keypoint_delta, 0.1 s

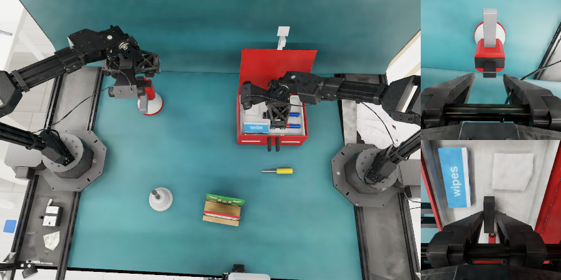R 199 906 418, -3 100 0, 2 0 100, 16. L -217 792 490, -2 99 12, -100 -1 -6, 40. Camera 988, 0 94 34, 100 0 0

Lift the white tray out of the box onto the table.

R499475499497501520496500489 L500500500495500500504500500
